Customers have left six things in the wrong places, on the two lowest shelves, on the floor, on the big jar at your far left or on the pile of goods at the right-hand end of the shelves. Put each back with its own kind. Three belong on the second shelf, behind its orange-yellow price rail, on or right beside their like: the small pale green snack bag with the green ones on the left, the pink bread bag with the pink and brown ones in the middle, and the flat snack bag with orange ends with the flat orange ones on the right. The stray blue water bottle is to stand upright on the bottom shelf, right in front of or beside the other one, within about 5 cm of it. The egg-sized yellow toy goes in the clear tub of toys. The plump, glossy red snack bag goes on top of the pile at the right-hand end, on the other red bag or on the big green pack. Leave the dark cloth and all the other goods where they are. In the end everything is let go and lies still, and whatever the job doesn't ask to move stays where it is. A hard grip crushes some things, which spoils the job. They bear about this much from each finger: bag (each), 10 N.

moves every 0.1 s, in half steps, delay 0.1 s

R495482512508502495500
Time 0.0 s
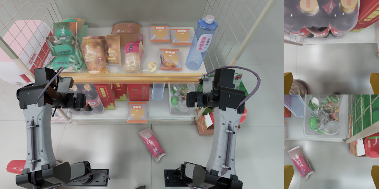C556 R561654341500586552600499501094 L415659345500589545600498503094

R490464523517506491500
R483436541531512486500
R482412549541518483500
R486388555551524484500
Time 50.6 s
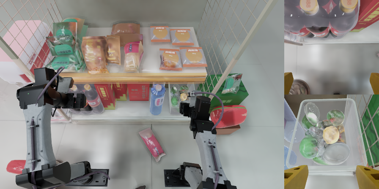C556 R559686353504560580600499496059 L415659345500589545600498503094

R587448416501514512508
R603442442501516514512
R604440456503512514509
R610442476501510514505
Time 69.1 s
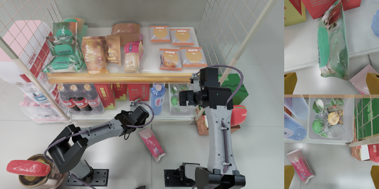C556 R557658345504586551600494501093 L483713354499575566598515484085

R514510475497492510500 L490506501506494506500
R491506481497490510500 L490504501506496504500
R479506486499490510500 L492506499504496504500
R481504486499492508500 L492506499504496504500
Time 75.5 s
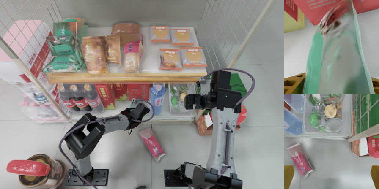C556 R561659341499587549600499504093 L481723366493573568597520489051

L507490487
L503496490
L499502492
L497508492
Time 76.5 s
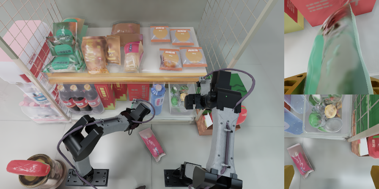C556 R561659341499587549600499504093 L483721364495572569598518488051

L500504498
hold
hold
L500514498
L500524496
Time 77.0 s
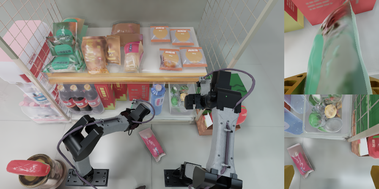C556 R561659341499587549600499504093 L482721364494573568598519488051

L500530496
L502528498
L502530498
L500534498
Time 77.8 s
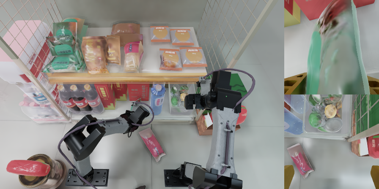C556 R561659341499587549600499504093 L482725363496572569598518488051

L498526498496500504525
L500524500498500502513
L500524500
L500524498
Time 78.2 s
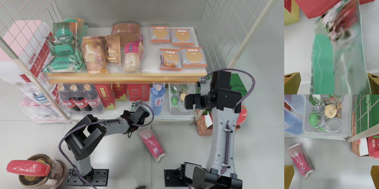C556 R561659341499587549600499504093 L482726363496572569598518488075

L498524498
L498520498
L500512500
L500506500
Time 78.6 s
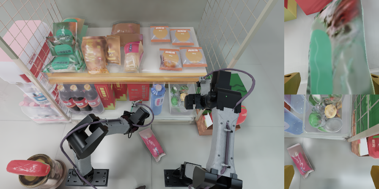C556 R561659341499587549600499504093 L482728363495573568597519488075

hold
hold
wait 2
L505502508498504500495
L511502517500506500495
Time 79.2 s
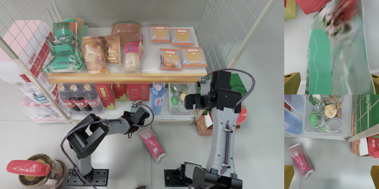C556 R561659341499587549600499504093 L482729363495573568597518488075

L511500517
L509492517
L509484515
L509484517
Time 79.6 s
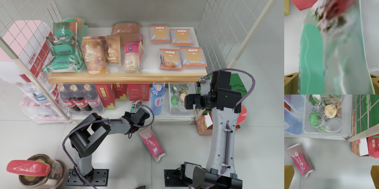C556 R561659341499587549600499504093 L483731362496574567597519485071

L509482517
L509482517
L509482517
L505486512
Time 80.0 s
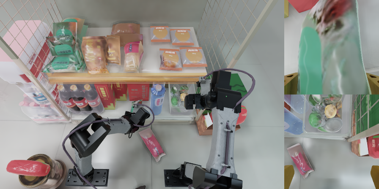C556 R561659341499587549600499504093 L483731363496574567597519485071

L499492508
L498496504
L500496502
hold
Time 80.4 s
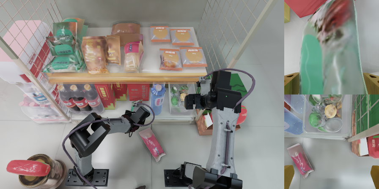C556 R561659341499587549600499504093 L484729364497573568597519484071

L500498502500500500478
L500498500500500500478
L500498500500500500489
L500500500500500500495
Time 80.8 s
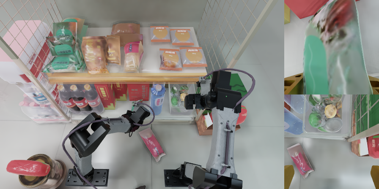C556 R561659341499587549600499504093 L484729364497573568597518485054

hold
hold
L500500500500500500506
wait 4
L500500500500500500514
L500498500500500500506
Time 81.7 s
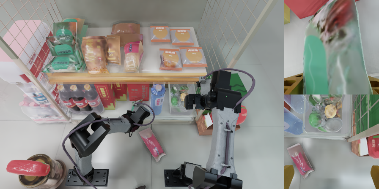C556 R561659341499587549600499504093 L484729364497573568597518485052

hold
hold
hold
hold
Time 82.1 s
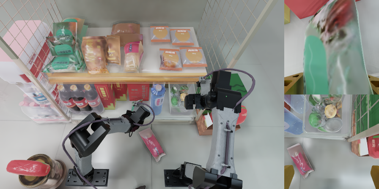C556 R561659341499587549600499504093 L484729364497573568597518485059

hold
L500500500500500500494
L500500500500500500494
hold
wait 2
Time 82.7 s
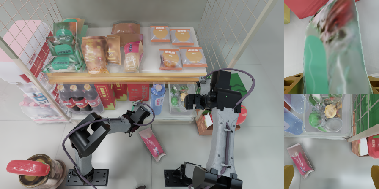C556 R561659341499587549600499504093 L484729364497573568597518485055

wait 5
L500486494
L501474490
L501456484
L505436482
L511440491507500492500
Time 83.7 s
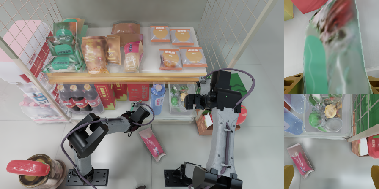C556 R561659341499587549600499504093 L482728362494575566596521484055

L516452499509500491500
L514472501507498492500
L510484499504498496500
L510482499504498494500
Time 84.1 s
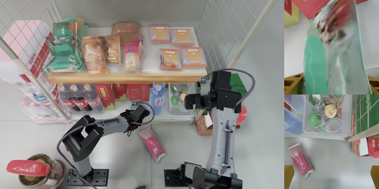C556 R561659341499587549600499504093 L482723362496575567597520484055

L510482499504498494500
L508484499504498496500
L504486500
L502490502
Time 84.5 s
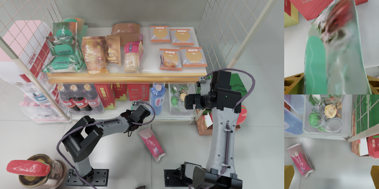C556 R561659341499587549600499504093 L484722361497574567597518484055

L498494502
L496498502
hold
hold
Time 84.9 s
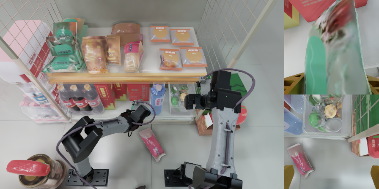C556 R561659341499587549600499504093 L484721362497574568597518485055

hold
hold
hold
hold
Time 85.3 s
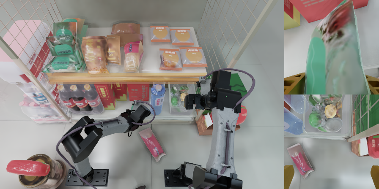C556 R561659341499587549600499504093 L484721362496573568597518485054

hold
hold
hold
hold
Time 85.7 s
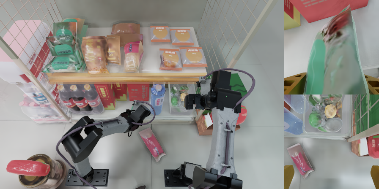C556 R561659341499587549600499504093 L484721362496573568597518485054

L491482491502494500500
L479462484502486500500
L466434475504476498500
L462414475508468495500
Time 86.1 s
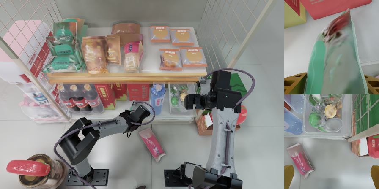C556 R561659341499587549600499504093 L480718359492574567597521488054

L456392473515462491500
L448382470517456489500
L440380467519454489500
L500500500500500500500
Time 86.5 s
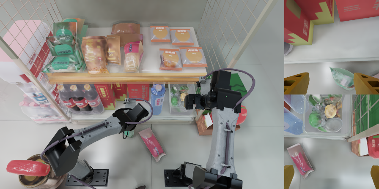C556 R561659341499587549600499504093 L473703353482572567597522503054

L500500500500500500500
L491530489487504513500
L483528483487500511500
L496520496494500504500
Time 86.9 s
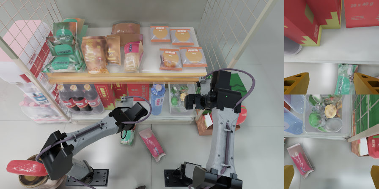C556 R561659341499587549600499504093 L470695352479569569598520509054

L496520496494500504500
L496520496494500504500
L497540486494502502513
L498558476494504500513
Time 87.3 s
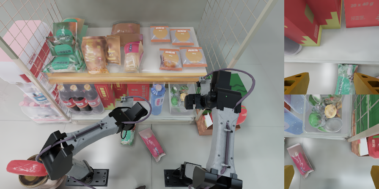C556 R561659341499587549600499504093 L470695352479569569598520509057

L495588461492506497520
L496598450492508493514
L495612439491510489521
L495624433491510487515
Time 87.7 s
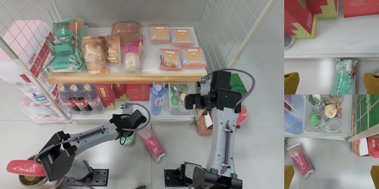C556 R561659341499587549600499504093 L470706347483570570598517506083

L491632429489512487507
L490636425487512489500
L488632425485512491500
L486632427485512493500
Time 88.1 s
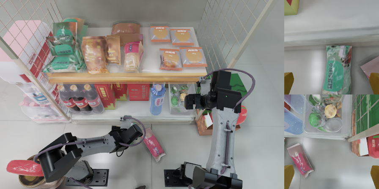C556 R561659341499587549600499504093 L471724338495570571600507500093

L481620432484510497500
L477606438484508499500
L478586446484506499500
L478574452486506501500
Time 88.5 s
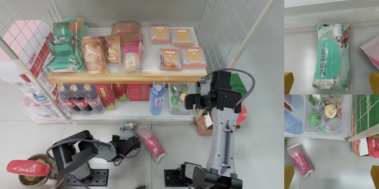C556 R561659341499587549600499504093 L471740331503572569600501494093

L481552464488504503500
L482536473490504505500
L485524481492502503500
L485522481492502503500
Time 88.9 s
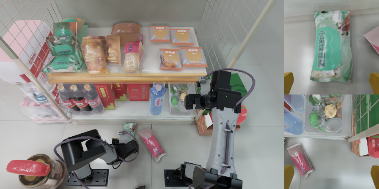C556 R561659341499587549600499504093 L470745328505574567600500493093

L483522481492502503500
L483522483492502503500
L487518485494502504500
L493510491
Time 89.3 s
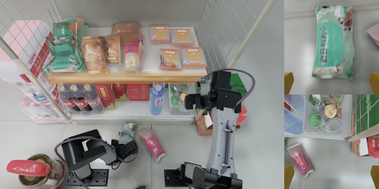C556 R561659341499587549600499504093 L469747326505575566600501492093

L498504496
hold
hold
hold
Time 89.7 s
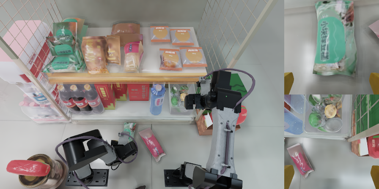C556 R561659341499587549600499504093 L469748325505576565600501492093

hold
L504510520
L511520539504502498500
L512536553
L513542559
L517546560500506504500
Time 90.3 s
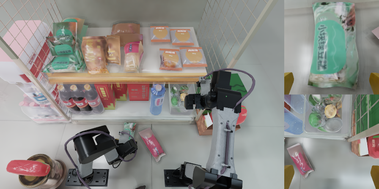C556 R561659341499587549600499504093 L469751329506575566600498492093

L519544560502506502500
L516536549500506502495
L513530541500506502495
L514514531
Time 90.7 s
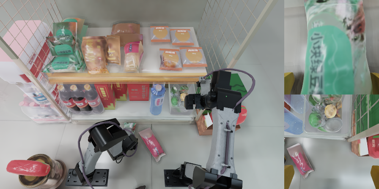C556 R561659341499587549600499504093 L470760337506576565600500492090

L512504523
L513496519
L513494519
L510494521
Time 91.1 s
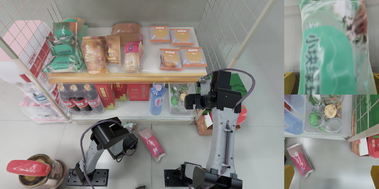C556 R561659341499587549600499504093 L471762338506576564600500490089

L511494519
L509496515
L505498508
L502500504
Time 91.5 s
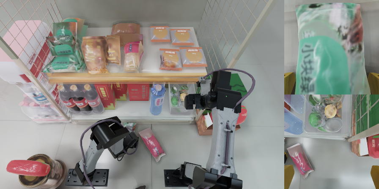C556 R561659341499587549600499504093 L472761340507575565599499490089

hold
hold
L498500500500500500485
L500500500500500500485
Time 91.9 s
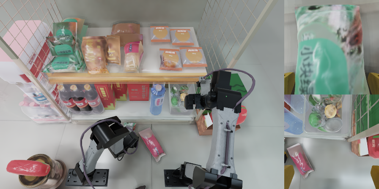C556 R561659341499587549600499504093 L472761340507575566599500490085

L500500500500500500493
hold
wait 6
L500500500500500500505
L500500500500500500505
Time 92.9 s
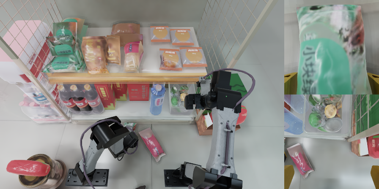C556 R561659341499587549600499504093 L472761340507575566599500490077

hold
hold
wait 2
L500500500500498500494
L500500500500498500494
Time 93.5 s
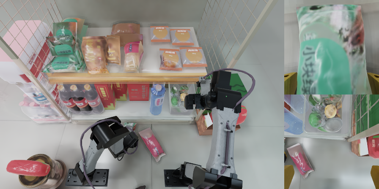C556 R561659341499587549600499504093 L472761340507575565599500490081

hold
hold
hold
hold
hold
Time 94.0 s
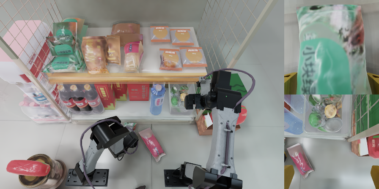C556 R561659341499587549600499504093 L472761340507575566599499490077

hold
hold
hold
L497486492
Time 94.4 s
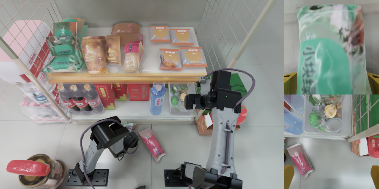C556 R561659341499587549600499504093 L472761340507575565600499490077

L495474484
L496454476
L496438468
L500448480506500494500
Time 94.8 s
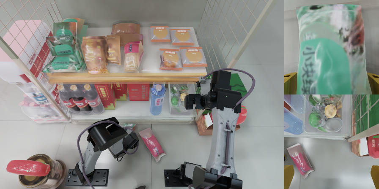C556 R561659341499587549600499504093 L471759337505577563599502490077

L499466492506500494500
L492486495
L492490493
L494488496
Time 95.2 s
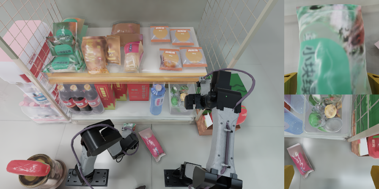C556 R561659341499587549600499504093 L472755336507576564599500490077

L494488496
L496490498
L498494500
hold
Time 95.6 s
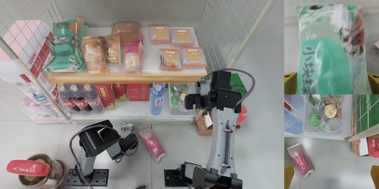C556 R561659341499587549600499504093 L471754336507576565600500490077

hold
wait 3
L496482498502498502500
L490466495
L485448493504494504500
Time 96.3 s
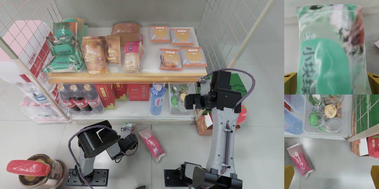C556 R561659341499587549600499504093 L471752335506575565600501490077

L480444494506492504500
L478438494508492503500
L476436496508490503500
L472430498508488503500
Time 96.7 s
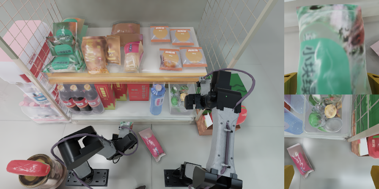C556 R561659341499587549600499504093 L468742334503574567600504492077

L472424502508486501500
L471406510512482499500
L473390518514478495500
L474366530519474491500
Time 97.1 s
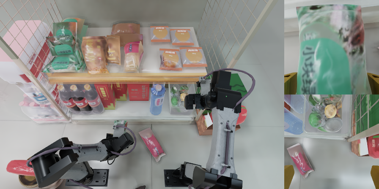C556 R561659341499587549600499504093 L461732331496573568600508497077

L473348536521470488500
L465342539521468488500
L461344539523466486500
L455346537523466486500
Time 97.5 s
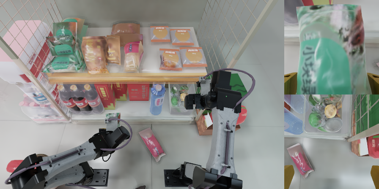C556 R561659341499587549600499504093 L454708333488568572599506511077

L453346535521466488500
L451346536521468488500
L451350536521470488500
L449356534519472489500
